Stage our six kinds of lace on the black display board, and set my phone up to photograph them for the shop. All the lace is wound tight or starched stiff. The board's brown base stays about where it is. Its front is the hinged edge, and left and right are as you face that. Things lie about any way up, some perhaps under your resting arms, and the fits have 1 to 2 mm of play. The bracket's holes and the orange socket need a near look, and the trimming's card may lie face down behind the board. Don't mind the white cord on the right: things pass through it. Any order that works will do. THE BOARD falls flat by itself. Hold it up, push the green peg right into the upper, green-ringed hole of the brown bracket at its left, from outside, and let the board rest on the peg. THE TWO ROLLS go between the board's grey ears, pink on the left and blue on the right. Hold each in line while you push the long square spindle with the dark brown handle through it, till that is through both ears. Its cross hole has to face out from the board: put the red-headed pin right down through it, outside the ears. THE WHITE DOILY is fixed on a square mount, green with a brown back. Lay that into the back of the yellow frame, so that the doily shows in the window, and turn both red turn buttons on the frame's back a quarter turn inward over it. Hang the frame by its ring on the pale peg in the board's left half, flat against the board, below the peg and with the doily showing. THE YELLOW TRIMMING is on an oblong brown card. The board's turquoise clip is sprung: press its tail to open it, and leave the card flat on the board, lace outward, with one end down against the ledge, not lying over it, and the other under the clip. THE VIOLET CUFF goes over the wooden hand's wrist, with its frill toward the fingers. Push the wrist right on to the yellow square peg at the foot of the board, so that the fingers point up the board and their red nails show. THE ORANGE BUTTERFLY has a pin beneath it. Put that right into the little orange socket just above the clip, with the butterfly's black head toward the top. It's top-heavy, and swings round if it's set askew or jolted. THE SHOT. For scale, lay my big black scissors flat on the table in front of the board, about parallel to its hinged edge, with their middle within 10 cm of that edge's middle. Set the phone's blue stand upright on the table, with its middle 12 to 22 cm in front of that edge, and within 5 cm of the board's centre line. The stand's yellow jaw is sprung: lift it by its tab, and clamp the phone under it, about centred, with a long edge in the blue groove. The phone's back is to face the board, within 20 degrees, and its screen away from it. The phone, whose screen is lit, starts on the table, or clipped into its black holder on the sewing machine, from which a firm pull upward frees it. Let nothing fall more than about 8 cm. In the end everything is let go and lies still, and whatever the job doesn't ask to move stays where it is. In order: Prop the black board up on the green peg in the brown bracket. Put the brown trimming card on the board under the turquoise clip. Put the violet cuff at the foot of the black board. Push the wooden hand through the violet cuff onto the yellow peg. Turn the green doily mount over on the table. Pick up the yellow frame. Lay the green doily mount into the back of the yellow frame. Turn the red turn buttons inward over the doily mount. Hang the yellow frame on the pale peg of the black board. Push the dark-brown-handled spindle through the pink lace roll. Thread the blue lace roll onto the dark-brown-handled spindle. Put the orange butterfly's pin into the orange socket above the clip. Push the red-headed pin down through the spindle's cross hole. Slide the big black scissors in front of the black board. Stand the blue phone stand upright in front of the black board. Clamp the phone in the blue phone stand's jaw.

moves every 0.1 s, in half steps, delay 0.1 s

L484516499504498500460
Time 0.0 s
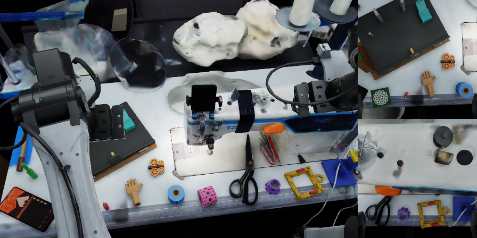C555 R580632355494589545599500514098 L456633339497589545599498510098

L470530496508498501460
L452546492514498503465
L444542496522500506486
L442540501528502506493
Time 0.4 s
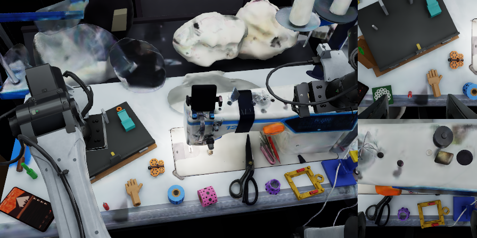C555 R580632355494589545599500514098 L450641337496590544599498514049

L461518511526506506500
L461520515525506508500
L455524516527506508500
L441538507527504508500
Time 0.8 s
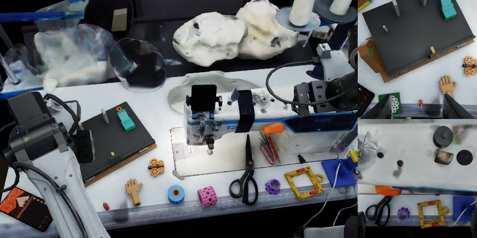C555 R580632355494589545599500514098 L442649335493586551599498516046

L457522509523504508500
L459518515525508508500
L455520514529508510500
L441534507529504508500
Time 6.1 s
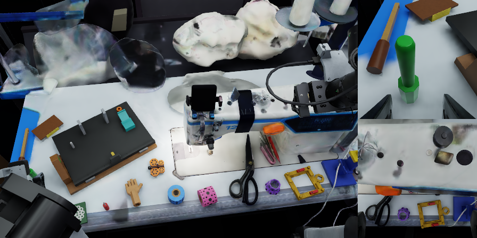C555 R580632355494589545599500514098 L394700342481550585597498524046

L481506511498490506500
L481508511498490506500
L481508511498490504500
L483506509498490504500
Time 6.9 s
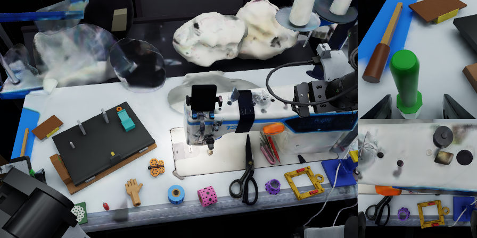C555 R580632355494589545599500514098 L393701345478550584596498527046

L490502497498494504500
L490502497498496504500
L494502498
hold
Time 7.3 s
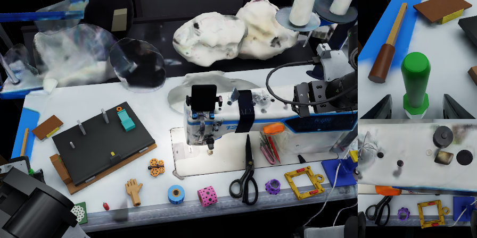C555 R580632355494589545599500514098 L392701345475550583596500529046

hold
hold
hold
L502500500500500500461
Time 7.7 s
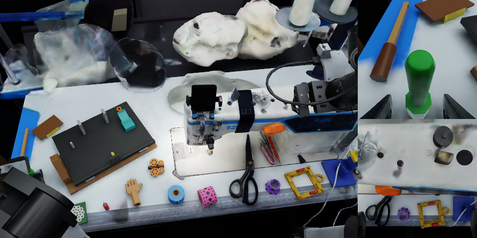C555 R580632355494589545599500514098 L391702345475550583596500529046

L502500500500500500461
L502500500500500500482
L502500500500500500491
L502500500500500500491
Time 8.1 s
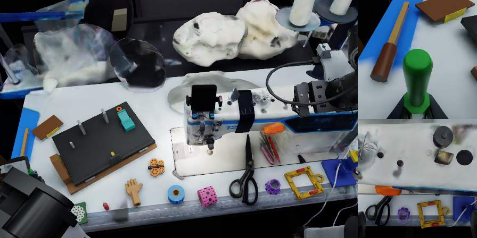C555 R580632355494589545599500514098 L391702345474550583596500529016

L502500500500500500491
hold
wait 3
R486502497499500508460 L502490498
R472502496501500516460 L502480498
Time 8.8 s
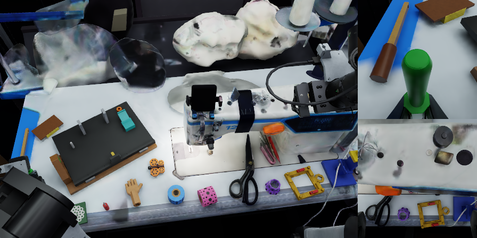C555 R580632355494589545599500514089 L391702345474550583596500529016

R447504488497500532460 L502466498
R425502480497502544478 L502452498
R406492470494500552487 L510428495500502504490
R397486464492500556500 L521412490497506508490
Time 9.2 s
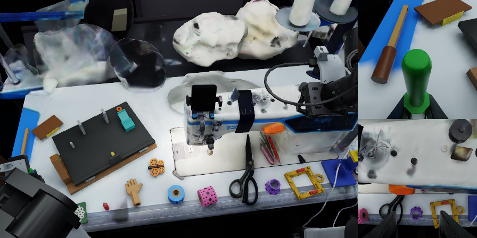C555 R574634354483589543598512513039 L392699345474550582596500529016

R420484472493500544500 L519428491498506506490
R426486466489500539500 L537440485495508510490
R429484464485500537500 L554452476491510509490
R423484456483498539500 L569450469489514513490
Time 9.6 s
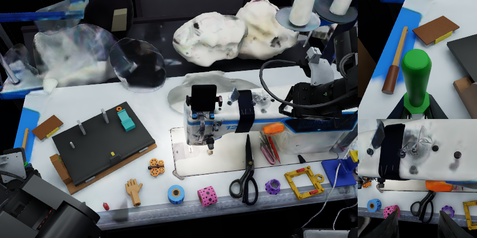C555 R563633351466585540594531512039 L395687344473549583596506527016

R424480452479496538500 L577448466491516517490
R426476448477496536500 L581456464491516517490
R426474446475496536500 L587468463489516515490
R445476458482498527500 L564486473491512509490
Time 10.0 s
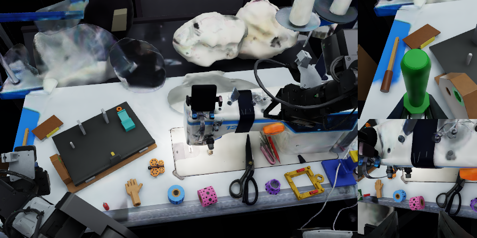C555 R552631346453582532588547510039 L405676340473547584596518521016

R451472458482498527500 L564484475493514511490
R449468456480498526500 L570484475493514513490
R442464449476496530500 L586474473493518517490
R455470458480496522500 L566476481495514514490
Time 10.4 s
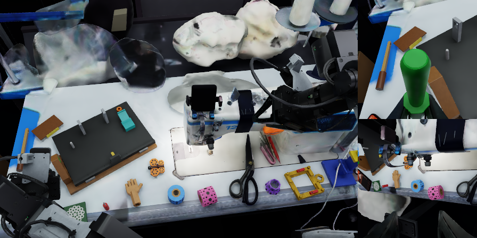C555 R545629341444579525582557506039 L414672336474546585595527514016

R459472459478496522500 L563480485497514514490
R459472457474496522500 L571492488495514512490
R452470450470492526500 L587484487497516516490
R450474452470492524500 L591472493500518520490
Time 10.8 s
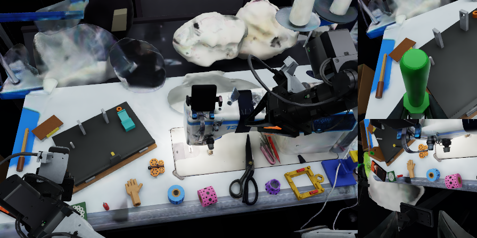C555 R539626336436575517576565502039 L424665335476543587592538507016

R451480454470494522500 L587472497502518522490
R455482458472494520500 L582484501503516518490
R468486471481496515500 L578488508503514516490
R479492480485498511500 L573488516505512516490
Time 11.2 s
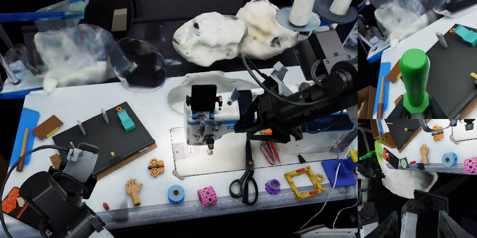C555 R533624331430571507571571496039 L439658337482535592586551498016

R487496487489500507500 L569484521509512517490
R487498489492498505500 L560484525511508517490
R487500491494498506500 L556476529517506517490
R489500491496498504500 L552466530521504518490
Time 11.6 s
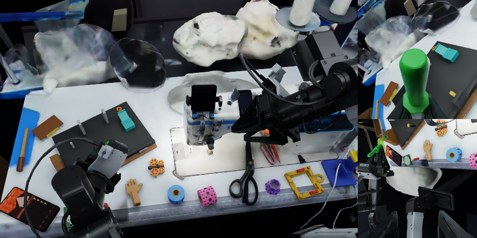C555 R532624330429570505570572493038 L454656341492530595579560489016

R491500493496498504500 L552460528523504516490
R491498493 L552456524527502514490
R491500493 L554454522527502512490
R491500491 L557454515529502510490
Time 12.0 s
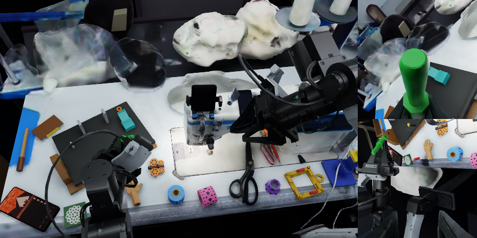C555 R531624330428570504569572492038 L467652346500521598573567485016

R493500491 L557452511529502508490
R495496492 L560454507530502506490
R495496492 L560456501528502504490
R495496492 L560456497526502504490
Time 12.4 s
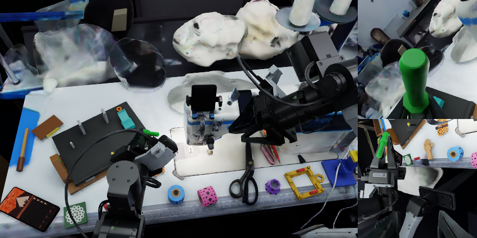C555 R531625330428570504569572492038 L482648348510510599568572486016

R495496492 L559456493526500502490
R496496494 L559456487526500500490
R498496494 L558460483524500500490
R500498496 L556460480524498498490
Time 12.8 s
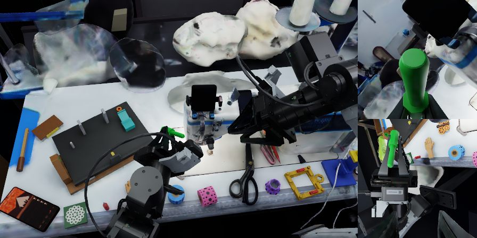C555 R530624329428569503569572492038 L496644346519501598565575486017

L552458480522498496490
L544462481521496494490
L531462484519494491490
L521464486517494491490
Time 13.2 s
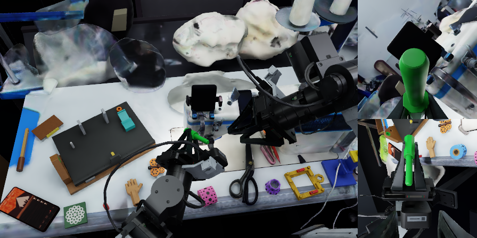C555 R530624329427568503568573493038 L509641343525494597564576488017

L515468489515494491490
L511472491513494493490
L507474493511496493490
L505476492509496493490
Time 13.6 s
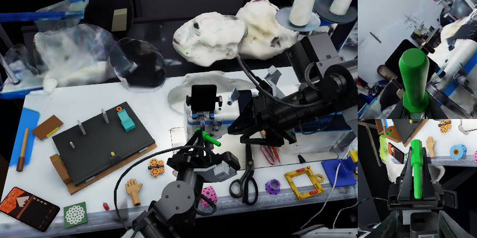C555 R530624329427569503568573492038 L515639341526490596564576491017

L502476494509496493490
L506476494507498493490
L506478494506498494490
L506476494506498494490
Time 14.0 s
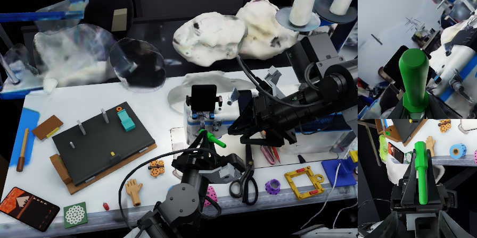C555 R530624329427569502568573492038 L517639340526488596565576492017

L502476496506498494490
L496476500506498494490
L492474499507496493490
L492476499505496492490
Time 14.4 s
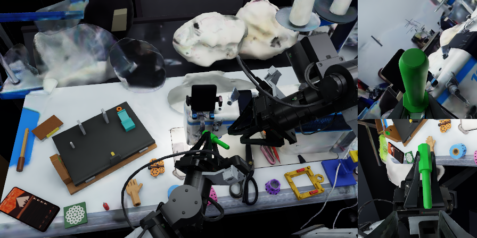C555 R530624329427569502568573493038 L519639340527487595564576492017

L492478501504496494490
L494480502504498494490
L496480500504498494490
L496482500
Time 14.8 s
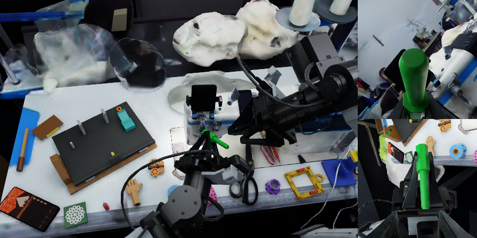C555 R530624329427569502568573493038 L518638340526486596565576493017

L498486500
L498492500
hold
hold
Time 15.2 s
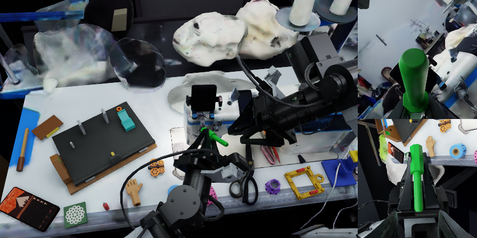C555 R530624329427569502568573493038 L518636340525484596567574495016

hold
R494506500
R488512501
R482514503502500502500
R480512504
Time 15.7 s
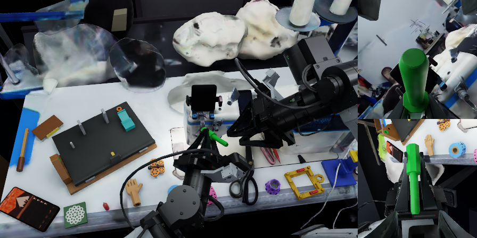C555 R529626328427569501569572492038 L518636340524484596567574495016

R479510506506502502500
R479510508508502503500
R481510511508502501500
R483508513508504501500
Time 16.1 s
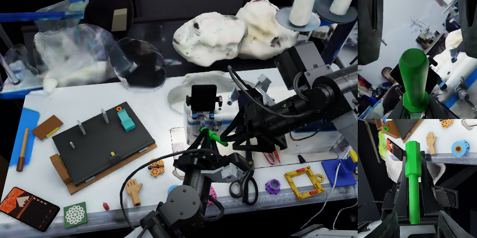C555 R526629327427568499568573493038 L518636340524484596567574495016

R485506513506504500500
R487506513506504500500
R487506511506504500500
R487506511506504500500
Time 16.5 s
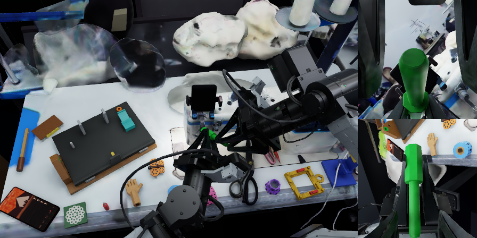C555 R524631328426568500567574494038 L518636340524484596567574495016

R491502509506504498500
R495498510506504498500
R497496510506504498500
R497496508506504500500
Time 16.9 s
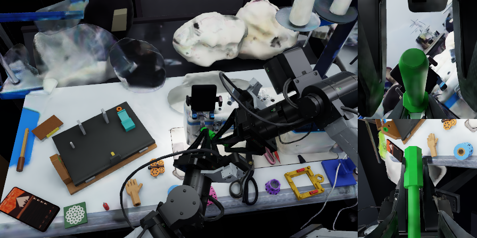C555 R523632328426568500568574494038 L518636340524484596567574495016

R497496508506504500500
R498496506506504500500
R500496506
R500498504
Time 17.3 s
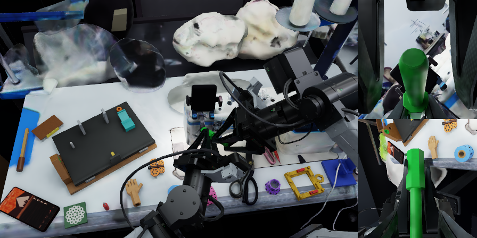C555 R523631329426567502567574495038 L518636340524484596567574495016

hold
hold
hold
hold
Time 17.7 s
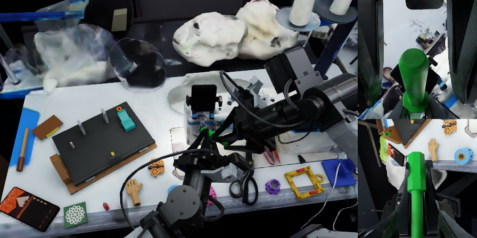C555 R523631329426567504567574495038 L518636340524484596567574495016

hold
R500500498500498500462
R500500498498498500462
R500500498498500500483
R500500498498500500492
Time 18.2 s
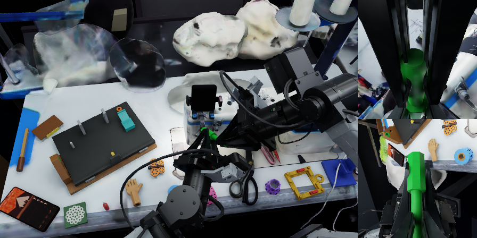C555 R523631329426567504567574495009 L517636340524484596567574495016

R500500498498500500491
R500500498498498500491
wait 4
L500500500500500502532
L500500500500502502532
L500500500500502502522
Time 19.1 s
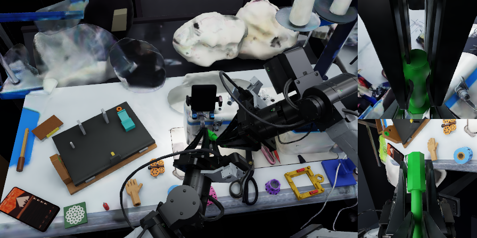C555 R523632329427568502568573494009 L517636340524484596567574495036

R498494504
R498492506 L504506502
R496492506 L502506502
R496494506 L497506488
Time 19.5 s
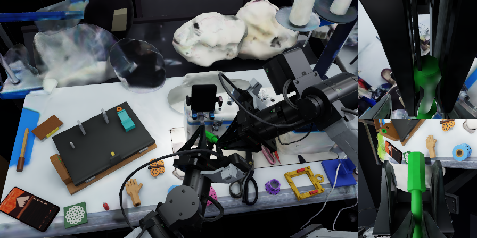C555 R523632328427568501568573494009 L518635339526484595567574495047

R498496506 L494508475
R498498506 L484512449498498500500
R498498504 L475524430
L474528448496494504500
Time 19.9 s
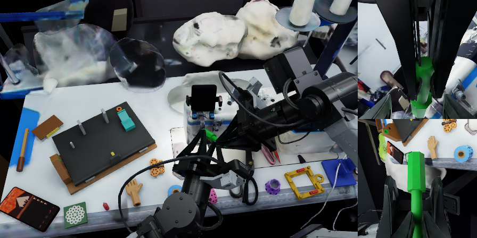C555 R523631329426568502568574495009 L518634334528482594568573493047

L476528478494488506500
L482524503493486507500
L484528505490488503500
L480524500486488495500
